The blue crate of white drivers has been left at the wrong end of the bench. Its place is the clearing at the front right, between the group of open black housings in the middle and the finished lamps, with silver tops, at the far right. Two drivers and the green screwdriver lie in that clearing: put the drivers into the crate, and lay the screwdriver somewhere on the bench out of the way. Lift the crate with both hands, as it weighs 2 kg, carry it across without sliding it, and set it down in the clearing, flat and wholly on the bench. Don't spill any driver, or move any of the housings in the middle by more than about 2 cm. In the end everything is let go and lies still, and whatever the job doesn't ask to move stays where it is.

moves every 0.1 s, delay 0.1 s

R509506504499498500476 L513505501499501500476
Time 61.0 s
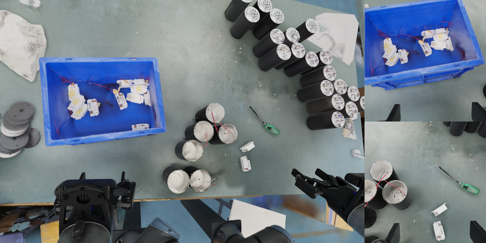C575 R631631232502588548600499498087 L482630232500588547600501499087

R518512509498496500476 L525510502499502500476
R535523517496490500476 L548520503498505500476
R549533524494486500490 L567527504497508500490
R562542530491479500486 L584534505495511501491
R571548534489474499500 L595539505494513501500
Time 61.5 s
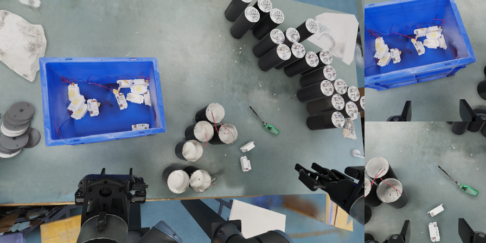C575 R639637236498590544600499506063 L494635234502589546600501495063

R577550536487469498500 L602542505493515501500
R581552537486466498500 L605543505492516501500
R583553538485463496500 L607544505492518502500
R584555537484462495500 L608544505491519502500
R584555537484461494500 L609545505491520503500
